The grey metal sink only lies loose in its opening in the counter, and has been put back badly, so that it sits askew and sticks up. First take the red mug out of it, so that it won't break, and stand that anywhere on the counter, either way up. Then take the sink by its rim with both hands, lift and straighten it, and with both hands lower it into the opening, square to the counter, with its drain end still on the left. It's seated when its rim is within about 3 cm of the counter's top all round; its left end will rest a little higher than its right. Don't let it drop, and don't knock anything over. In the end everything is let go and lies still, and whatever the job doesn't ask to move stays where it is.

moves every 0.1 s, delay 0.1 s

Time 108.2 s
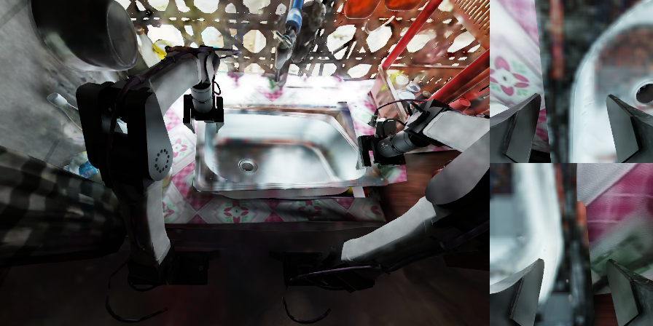C564 R607638313503597524600496502070 L462626343485598516599514509073

R500505501 L491511494495500504500
R500505501 L491510494496500504500
R500505501 L491510494496500504500
R500505501 L491510494496500504500
R500505501 L491511494495500504500
R500505501 L491510494495500504500
R500505501 L491510494496500504500
R500505501 L492509495496500504500
R500505501 L492508496497500504500
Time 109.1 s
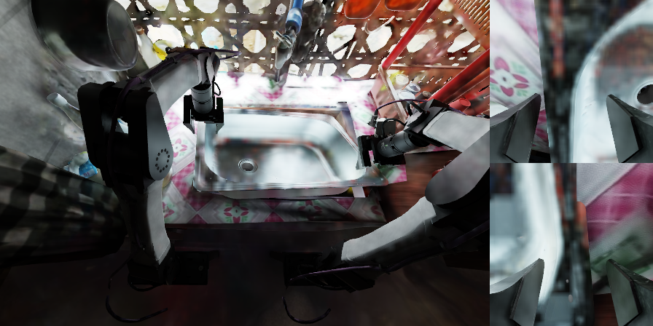C564 R607638313503597524600496502070 L462627343484598515598514509073

R500505501 L492508496497500504500
R500505501 L492508496497500504500
R500505501 L493508495496500503500
R500505501 L493508495496501503500
R500505501 L493508495496501503500
R500505501 L493508496497500503500
R500505501 L493508496497500503500
R500505501 L493508496497500503500
R500505501 L493508495496500503500
R500507501 L490508494496500503500
R500510501 L487509494496500503500
R500512500 L485509494497500503500
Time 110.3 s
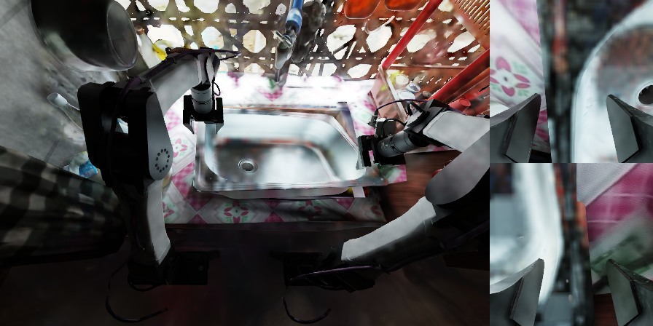C564 R607638313503597524600496502070 L461627343484598515598515510073

R500513500 L485509494497501503500
R500513500501500500460 L489506495498501503460
R500513500501500501460 L492502497499501503460
R500513499500499501460 L494501498499501503460
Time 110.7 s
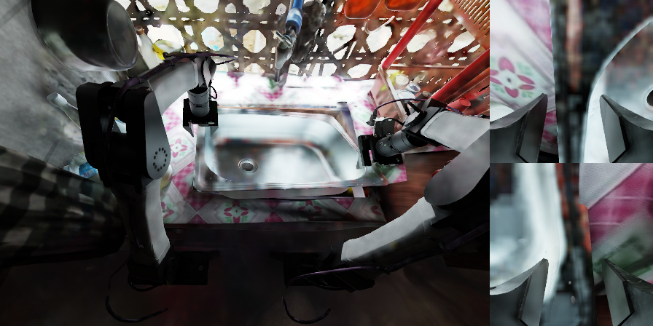C564 R605638315504597525600496502050 L459629342484598513598515509035

R504514497500500501460 L492500498499501503464
R504514497500500501460 L491500498499501504467
R504514497500500501460 L491499498499501504467
R504514497 L491499498499501504467
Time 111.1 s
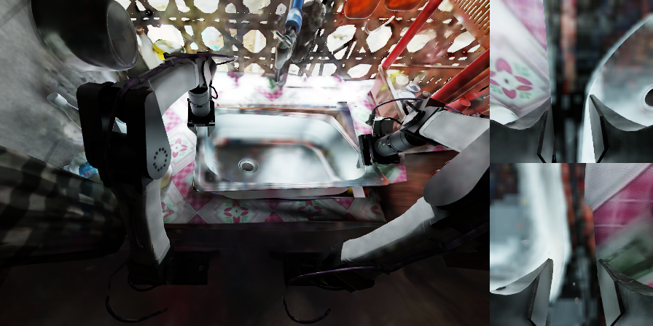C564 R605638315504597525600496502050 L459629342484598513598515509034

R504514497 L491500498499501504490
R504514497 L491499498499501504490
R504514497 L492499498499501504490
R504514497 L491500498499501504490
R504514497 L491500498499501504490
R504514497 L492499498499501504490
R504514497 L491500498499501504490
R504514497 L491499498499501504490
R504514497 L492499498499501504490
R504514497 L491499498499501504490
R504514497 L491500499499501504490
R504514497 L492500499499501504490
R504514497 L492499499499501504490
R500501493501501500490 L494495501501502503490
R495488490502502500490 L496490503502503503490
R493483485503504500490 L495485505503505503490
R492478481503504500490 L494479506504506503490
R492471480504505499490 L494474506505506502490
R491464480505505499490 L494469506506506502490
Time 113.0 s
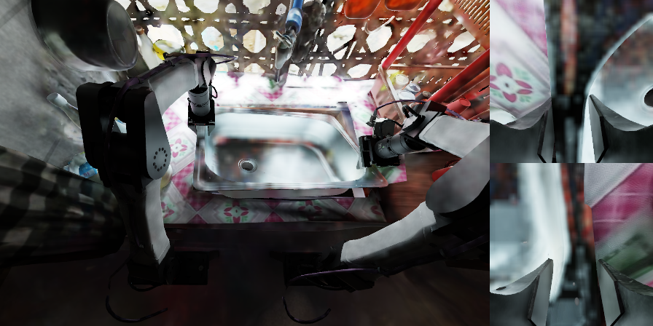C564 R604637313506596529600494498049 L459630344486598516599513507033

R493456484506504498490 L494464505508505501490
R494449489508503497490 L493460504509505501490
R494448493509502497490 L493457504510504501490
R494448497510501497490 L493454506512504501490
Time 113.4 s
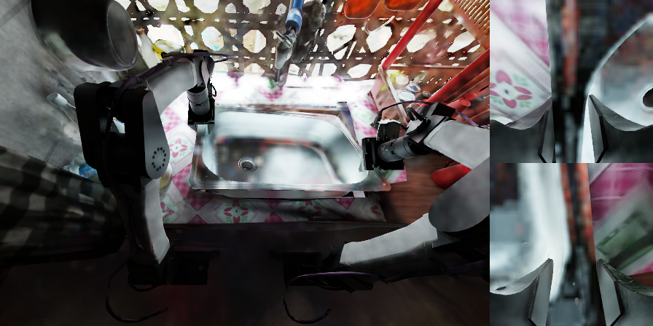C564 R604633309509595530600492495049 L460629345489598517599510505033

R496454500509501498490 L493457506512503501490
R496460502509500498490 L494460506511503502490
R497465503508500499490 L494463506510503503490
R498466503508500498490 L495464507510503503490
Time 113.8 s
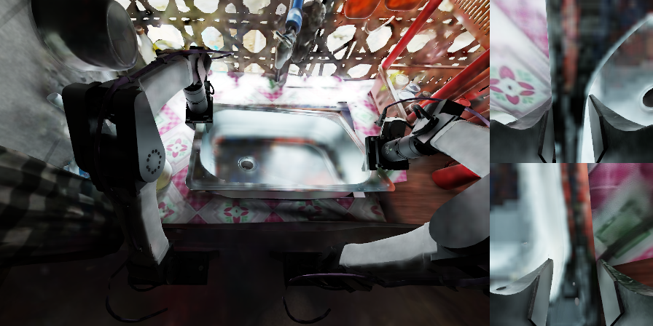C564 R603630308511594532599491495049 L459627344490598519599509505033

R498466503508500498490 L495464507510503503490
R498466503508500498490 L495464507510503503490
R498466503508500498490 L495464507510503503490
R498466503508500498490 L495464507510503503490
R498468504508500499490 L494466507509502503490
R499473506508500499490 L494471507508502503490
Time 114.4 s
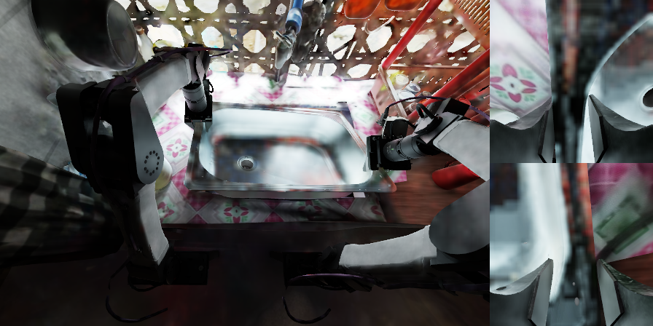C564 R602626307511594532599491493049 L459623344491597521600508504033

R500480507506499499490 L495480507507501503490
R501485509505499499490 L495487507505501503490
R502486509505499499490 L495488507505500503490
R502486509506499498490 L495488507505500503490
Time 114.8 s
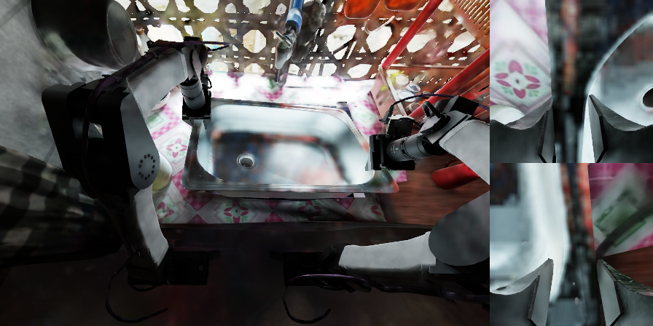C564 R602625306511594533599491493049 L459621344491597523600508503033

R503486510506499498490 L495488507505500503490
R502486510506499498490 L495488507505500503490
R502486509505499499490 L495488507505500503490
R502486509505499499490 L495488507505500503490
R502486509505499499490 L496489507505500503490
R502486509506499498490 L496490507504500503490
R503486510506499498490 L496492506504500503490
R503486510505499498490 L496495506503499503490
R503486509505499498490 L496496506503499502490
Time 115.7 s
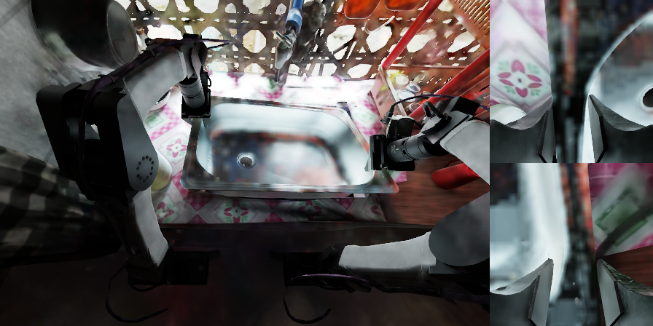C564 R602625306510594533599492492049 L459619344491597525600509503033

R503486509505499497490 L496496506502499502490
R503486509505499497490 L496496506502499502490
R503486509505499497490 L497496506503500502490
R503486509505499497490 L497496506503500502490
R503486509505499497490 L497496506502500502490
R503487509505499498490 L497497505502500502490
R504489509504499498490 L497499505502499503490
R504491509504499498490 L497500505501499503490
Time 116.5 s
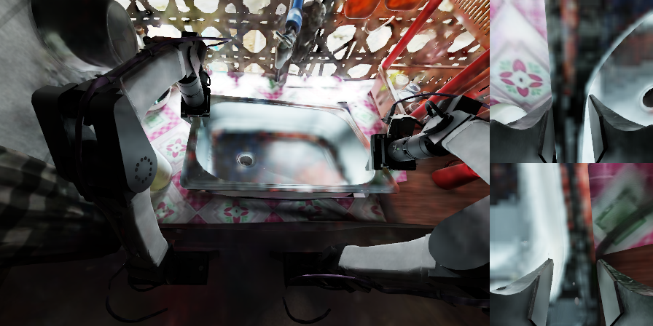C564 R602623306510593534599492492049 L459618344491596526600508503033

R504492509504499498490 L496501505501499503490
R504492508504499498490 L496501505501499503490
R504492508504499498490 L496501505501499503490
R504493508504499498490 L496501505501499503490
R504492508504499498490 L496501505501499503490
R504492509504499498490 L496501505501499503490
R504493509504499498490 L496501505501499503490
R504493508503499498490 L496502504
